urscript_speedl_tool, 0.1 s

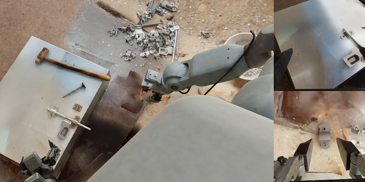R 68 1152 361, -23 97 6, 26 0 96, 39. L -358 969 109, -46 59 67, 82 -1 57, 101. Camera 1200, 0 95 32, 100 0 0

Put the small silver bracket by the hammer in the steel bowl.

speedl(in_tool([-0.016, -0.007, 0.106, 0.00, 0.00, 0.00]), a=5) # right
rq_move(156) # right
speedl(in_tool([0.000, 0.000, 0.000, 0.00, 0.00, 0.00]), a=5) # left
rq_move(0) # left
